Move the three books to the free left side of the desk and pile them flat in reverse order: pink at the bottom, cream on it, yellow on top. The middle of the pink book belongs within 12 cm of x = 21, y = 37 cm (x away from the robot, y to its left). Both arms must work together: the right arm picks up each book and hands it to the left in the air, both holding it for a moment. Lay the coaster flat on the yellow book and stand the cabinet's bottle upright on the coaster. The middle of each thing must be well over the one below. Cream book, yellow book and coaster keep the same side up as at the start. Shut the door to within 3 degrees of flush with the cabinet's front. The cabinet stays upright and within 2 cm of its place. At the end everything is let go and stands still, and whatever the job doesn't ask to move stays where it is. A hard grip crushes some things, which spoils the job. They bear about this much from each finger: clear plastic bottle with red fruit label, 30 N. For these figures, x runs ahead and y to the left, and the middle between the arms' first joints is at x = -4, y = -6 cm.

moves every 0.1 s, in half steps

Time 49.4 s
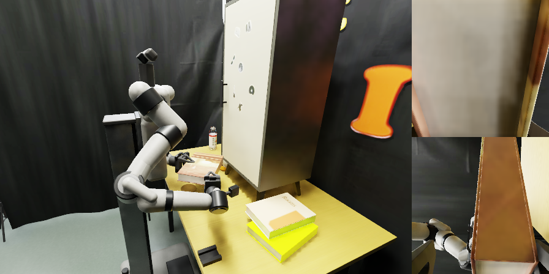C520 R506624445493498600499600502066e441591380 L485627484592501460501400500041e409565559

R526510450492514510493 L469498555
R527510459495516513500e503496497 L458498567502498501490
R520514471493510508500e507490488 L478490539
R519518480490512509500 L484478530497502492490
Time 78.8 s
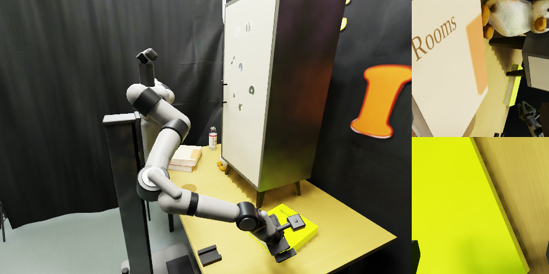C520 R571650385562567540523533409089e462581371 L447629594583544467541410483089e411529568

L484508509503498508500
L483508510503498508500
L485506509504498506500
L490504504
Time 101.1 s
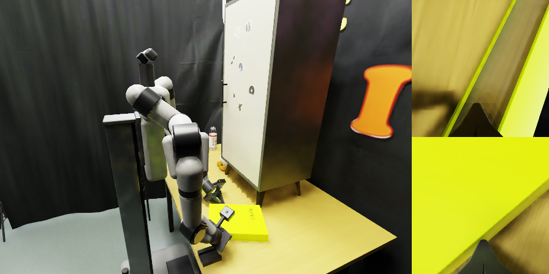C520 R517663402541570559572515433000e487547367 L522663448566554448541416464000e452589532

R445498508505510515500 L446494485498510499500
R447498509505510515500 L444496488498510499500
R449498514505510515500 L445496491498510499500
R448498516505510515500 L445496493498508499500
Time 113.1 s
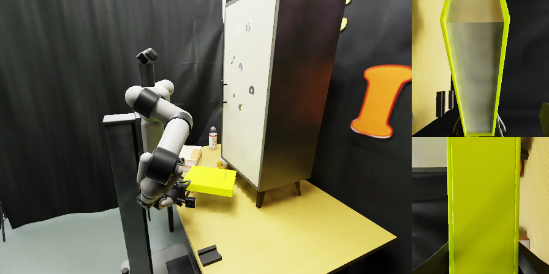C520 R481637455559500581499600500039e471565367 L472637482583501445500400499089e416565560

L505494493
L503494493
L503494493
L503496493
L501498496
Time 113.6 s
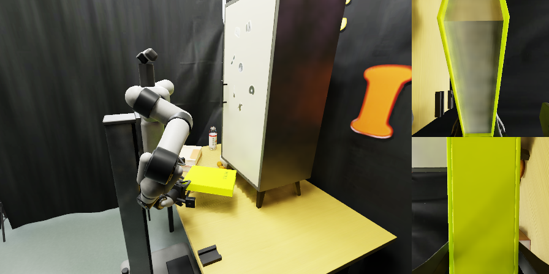C520 R482637455559500581500600500039e471565367 L473636482583500445499400499089e416565560

hold
hold
hold
L520500487500498500483
L538502474500496500483
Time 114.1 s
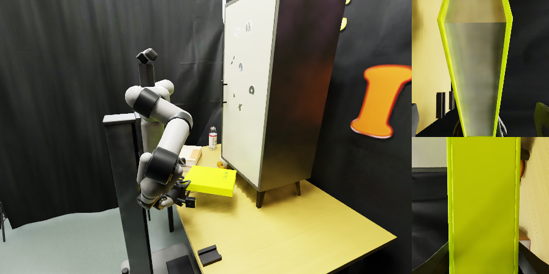C520 R482637455559500581500600500039e471565367 L475636480584501445499400498076e417566559

L533498477498496499491
L525500480
L520504482
L526504484
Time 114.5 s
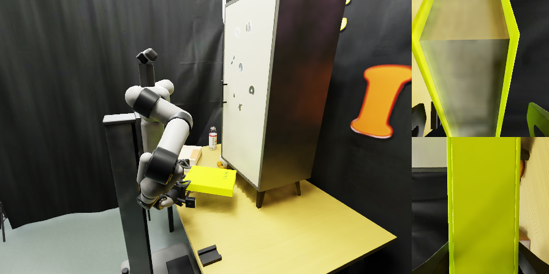C520 R482637455559500581500600500039e471565367 L481636476584499446499400499071e419570558

L516504491
L511506494
L510506496
L513504494
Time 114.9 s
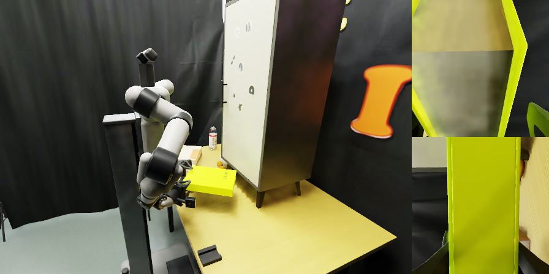C520 R482637455559500581500600500039e471565367 L484635474584499446498400499071e420572557

L513506494
L515506495
L514506497
L509508499
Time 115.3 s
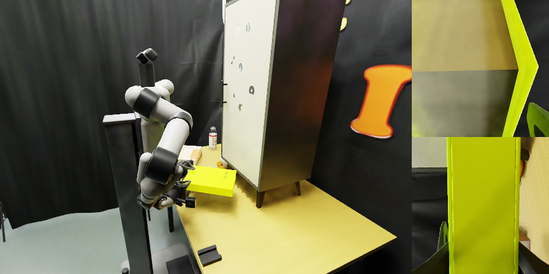C520 R482637455559500581500600500039e471565367 L486635472584498446498400500071e421573556

L506508502501500503460
L502508505501500503460
L500508504501498503460e492502499
R500504500 L501502503500498500462
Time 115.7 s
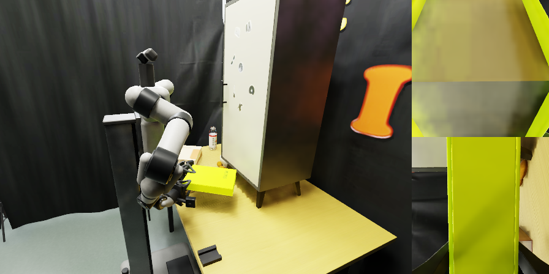C520 R482636455559499581501600501039e471565367 L487636472584500446499400499039e422574556

R498504499 L499502504500500500462
R497504501 L497502503500500500462
L497502503
L499502502
L497502501
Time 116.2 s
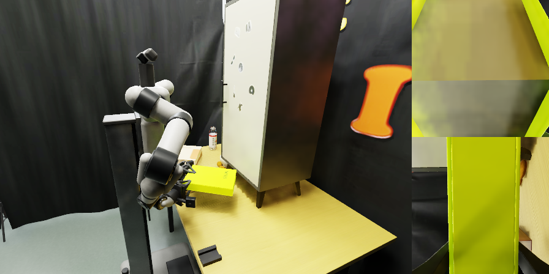C520 R482637455559499581500600501039e471565368 L487636472584500446499400499039e421574556

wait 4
R501500498497500501528
R501500498497500501528
R503500499498500499525
R498506495497500501506 L504490495
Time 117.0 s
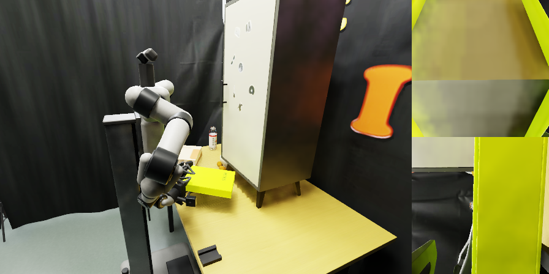C520 R482636456559499581500600501066e471565368 L486638474584503446502400497039e421574556

R498506495 L505488493
R498504495 L505488493
R499504497 L505488493
R481504473 L505490493
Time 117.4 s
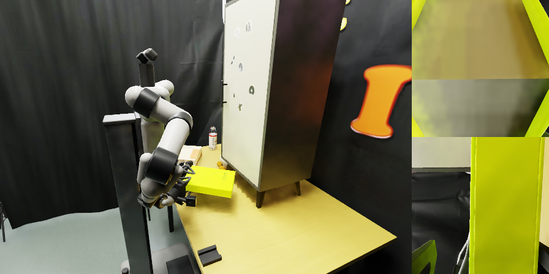C520 R482636455559498581501600501066e471565367 L486638473584502446501400498039e420573556

R462504450 L504492495
R460506443 L487488521500502500490
R468506451 L468486547
R479502455 L458486567
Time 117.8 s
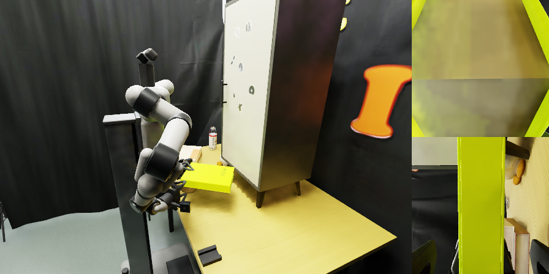C520 R477636446559498581502600501066e471562366 L483635478584500446498400498039e419569558

R485504468 L467502549504500506490
R486506466 L467500545501500507490
R488502461 L465488549
R485504451 L459486565501500503490
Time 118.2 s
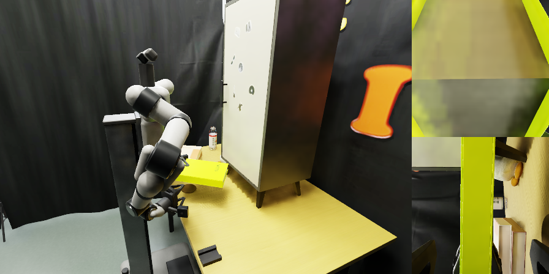C520 R475636438559498581502600501066e473559366 L476633487583501445500400498039e416560562

R487504467 L470498553504498506490e476458512
R489502468 L468498552504498506490e475460509
R490500461 L464490552
R487504452 L454488561
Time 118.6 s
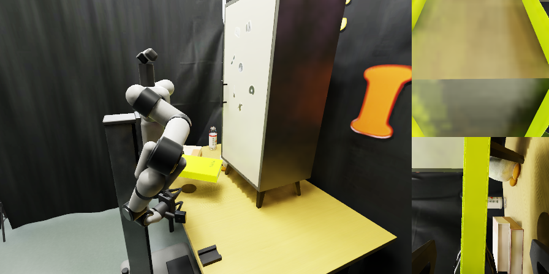C520 R474636431559499581502600500066e474557366 L470631497583503445502400498039e412552564

R489504468 L467498549
R494502487 L468498552505500504490
R496500499 L464494557
L456492573505500504490
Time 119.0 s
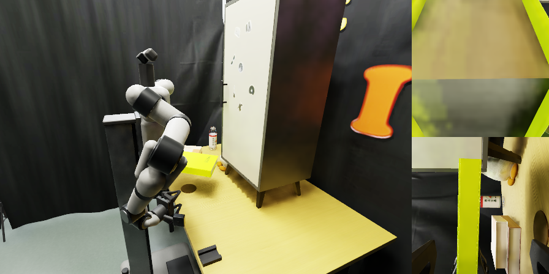C520 R473636428559499581502600500066e474556365 L463629505583503444502400498039e410544565

L466502558506498507490
R496502499 L467500556504498506490
L463494559
L456492573505500504490
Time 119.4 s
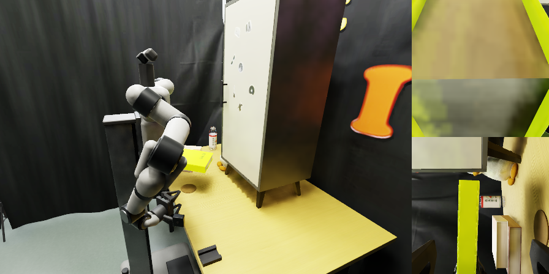C520 R473636428559499581501600500066e474556365 L456627514582504443503400497039e408538565

L466500562509498506490
L472498560505498504490
L469494565
L465494581505496504490
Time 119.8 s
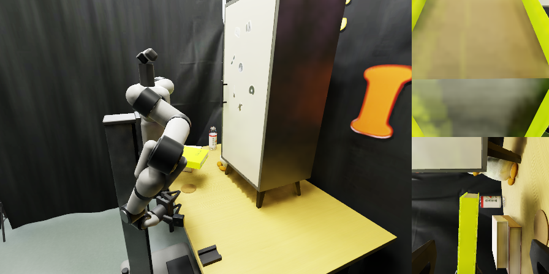C520 R473636428559499581501600500066e474556365 L450626524581505442504400497039e407533565

L473500567509496506490
L478500565504494506490
L481498574500494504490
L477500590505494504490
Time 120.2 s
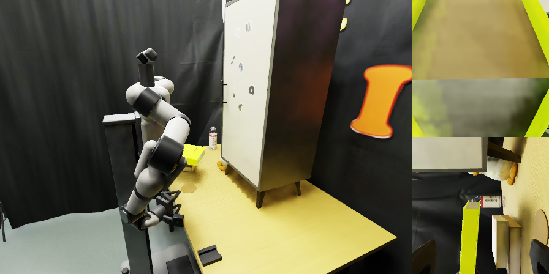C520 R473636428559499581500600500066e474556365 L446626535582507443506400496039e407531565

L483502569507494505490
L486502568505494504490
L490502578500492504490
L492506594503492503490
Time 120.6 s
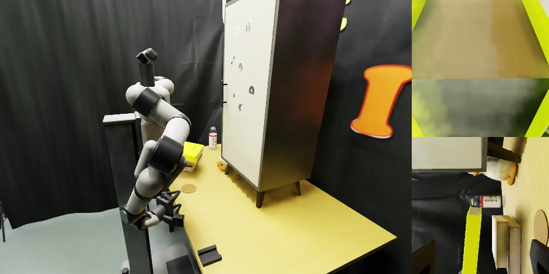C520 R473636428559499581500600500066e474556365 L443626548582509444508400496039e408531565

L494504569505492504490
L495504561503492503490
L497508572499492504490
L500510597503490503490
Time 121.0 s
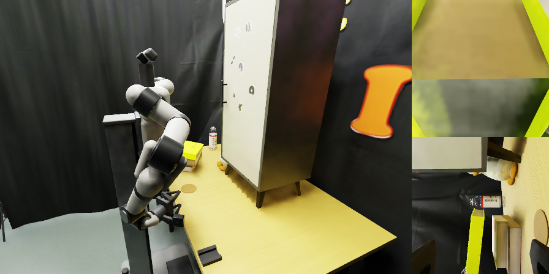C520 R473636428559499581500600500066e474556365 L443628559583510445510401497039e409535566

L501504574506490502490
L497502566503490503490e493510508
L498506575500490504490e494522509
L486508587501490507490
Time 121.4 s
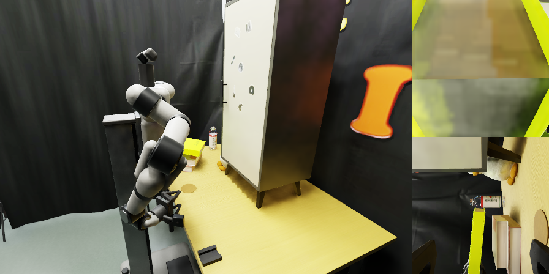C520 R473636428559499581500600500066e474556365 L446629571585509449509400498039e409540567

L476506564503492508490
L490518548504494506490
L505524545
L506528539501494496490
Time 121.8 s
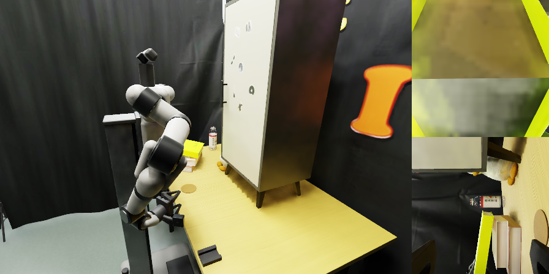C520 R473636428559499581500600500066e474556365 L445635579586513450512401496039e409546567

L491530522
L480536507498496510540
L488538508501496513540
L493528519507498514540
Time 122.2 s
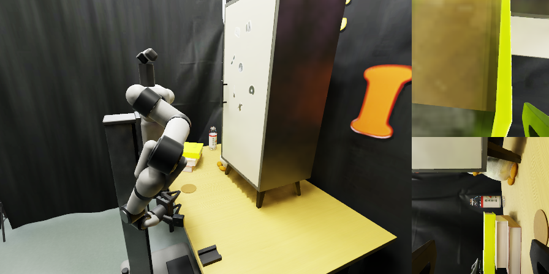C520 R473636428559499581500600500066e474556365 L445640578586512450513401498072e408553567

L490512520506496511525
L469506529506496513511
L450506538507496516505
L439506544509498516500
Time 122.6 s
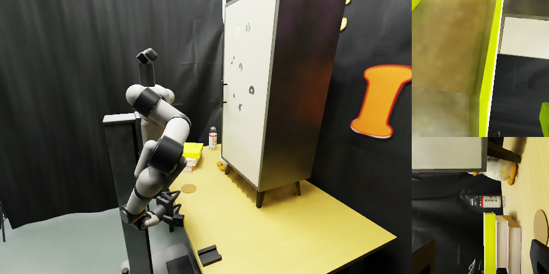C520 R473636428559499581500600500066e474556365 L441640582586515450516401497089e408553567

L437506539506498517500
L443484533508496518500
L440466521510498523500
L459450522517498522500
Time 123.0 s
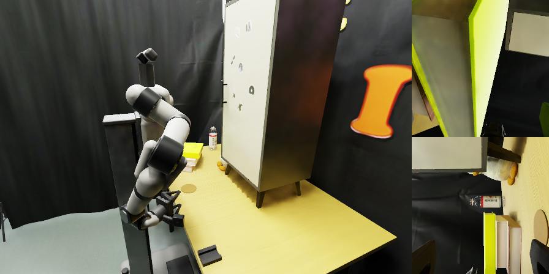C520 R473636428559499581500600500066e474556365 L432636584584524451524403495089e407547568

L483442532522498520500
L493446534523500518500
L489470528516498513500
L487480523514496512500
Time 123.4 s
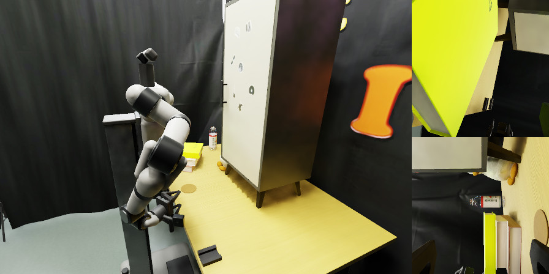C520 R473636428559499581500600500066e474556365 L433627586582532452529405486089e410532568

L484482517512496513500
L484480519511498515500
L488478530514498512500
L488484525513496512500
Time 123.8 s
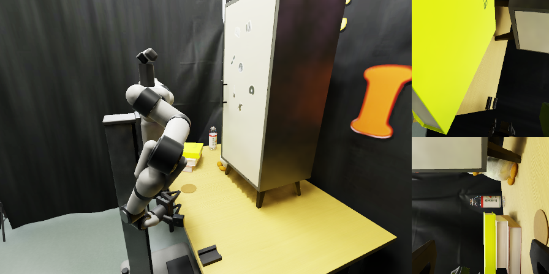C520 R473636428559499581500600500066e474556365 L432622585580536453532407483089e411527568

L484490519510496513500
L485490520511496511500
L487488523513496512500
L487490523513496512500
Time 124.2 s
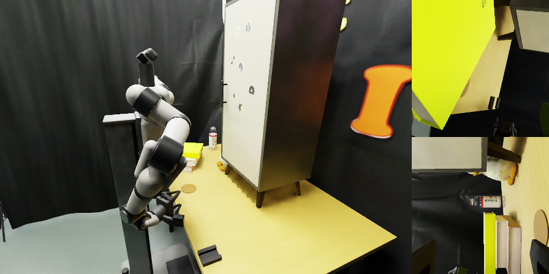C520 R473636428559499581500600500066e474556365 L432620585580539454534408481089e412523567

L487496523509496510500
L487500523507496509500
L487504521508496507500
L485504520507494509500
L485504520507494509500
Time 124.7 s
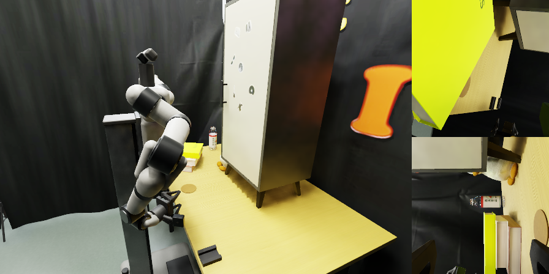C520 R473636428559499581500600500066e474556365 L432619586579540454534408479089e412522567

L485504520507496509500
L488502514504498506500
L493502508
L495500507
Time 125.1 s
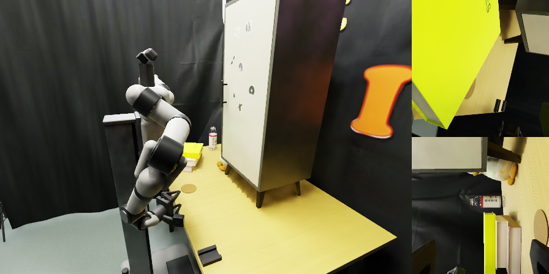C520 R473636428559499581500600500066e474556365 L431619587579542456536409478089e412521567

L499502504
hold
hold
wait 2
L497498469504508500500
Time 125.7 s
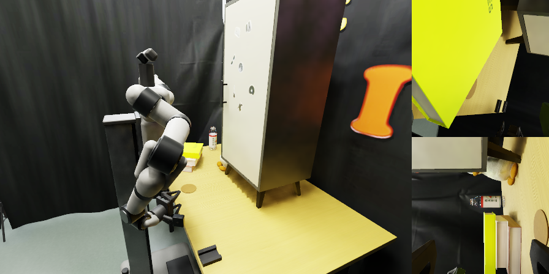C520 R473636428559499581500600500066e474556365 L430620587578544456537410477089e412521567

L497496438509516499500
L497492421507520499500
L502492458505514498500
L499492459507514499500
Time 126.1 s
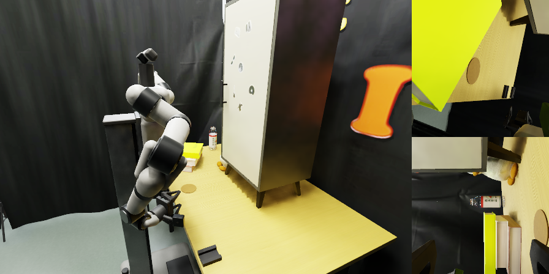C520 R473636428559499581500600500066e474556365 L430619576575545451535411471089e413516565

L497494438509518499500
L496492419507520499500
L499494454505514498500
L502492458505514498500
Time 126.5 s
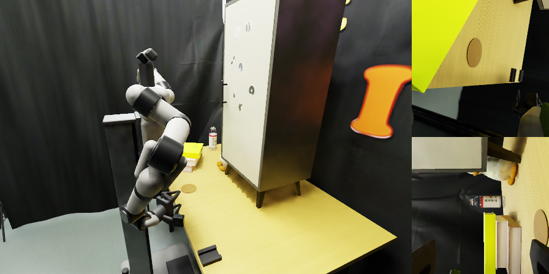C520 R473636428559499581500600500066e474556365 L429619564569548446531413462089e413510562

L500494440510518497500
L500492420508522497500
L500496452504514500500
L508500458507514499500
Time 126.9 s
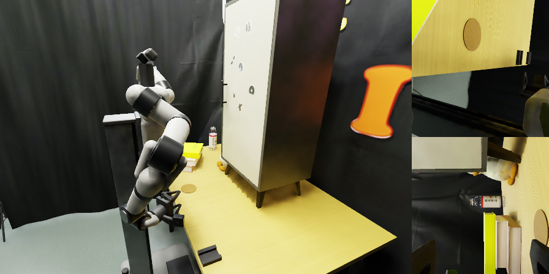C520 R473636428559499581500600500066e474556365 L428619553563551441526415454089e413507561

L513506441512520496500
L517506425510524496500
L525514432512524496500
L532522442517524496500
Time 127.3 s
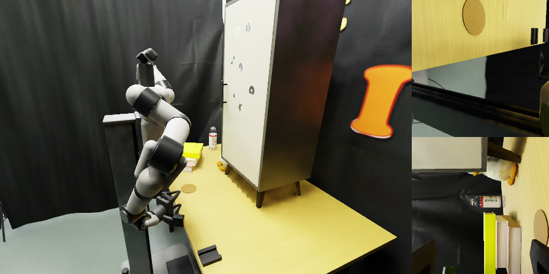C520 R473636428559499581500600500066e474556365 L431622541554557438518420443089e414505560

L532520446513522494500
L536524452513520494500e507514509
L548532457515522495500e505522515
L545532453512522496500
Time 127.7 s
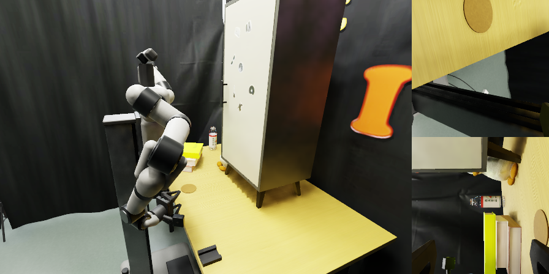C520 R473636428559499581500600500066e474556365 L439628533546563438508427432089e414508562

L543534457512520496500
L549538457513522494500
L551536458513522494500
L549536457513520494500
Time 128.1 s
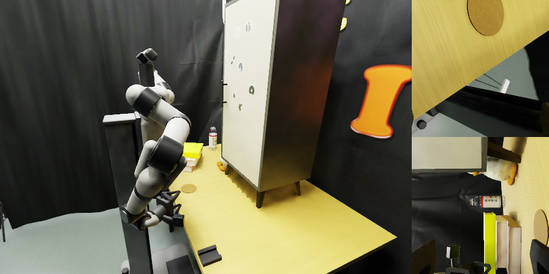C520 R473636428559499581500600500066e474556365 L447636527539570440497436423089e413516565

L550538456513520494500
L550536456513520494500
L550536456513522494500
L552538456513522494500
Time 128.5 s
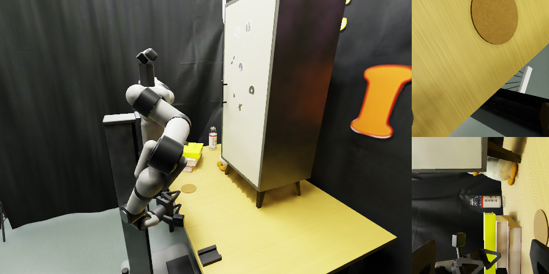C520 R473636428559499581500600500066e474556365 L456645520531577444485445418089e411528568

L552532456511520494500
L552530452515520495500
L555532453519524495500
L547520458511518494500
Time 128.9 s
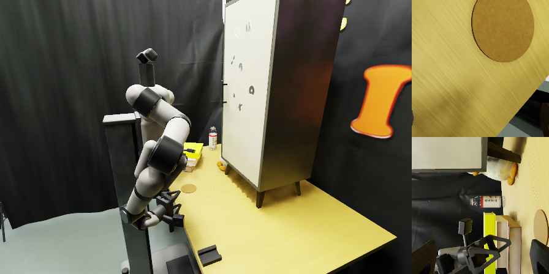C520 R473636428559499581500600500066e474556365 L465652513524583449473456415089e409546568

L545516458515518495500e514570486
L545522458524524499500e527582481
L568512454527526496500
L575506459526524493500
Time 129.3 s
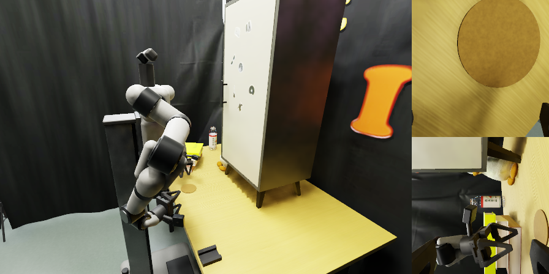C520 R473636428559499581500600500066e474556365 L471657505514591461460470413089e413562564

L554506453525526497500
L543508453528524500500
L543504453528524500500
L545500451526524500500
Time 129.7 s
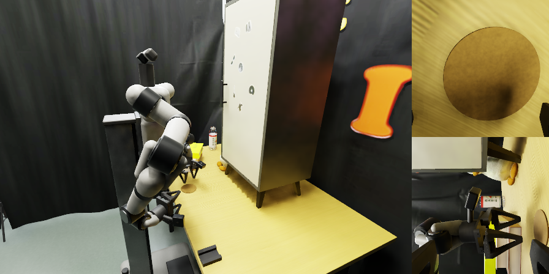C520 R473636428559499581500600500066e474556365 L476659498506597477448483416089e421578556

L545500453528522500500
L543500453528522500500e535592402
L531516445518516503500
L523526458514514503500
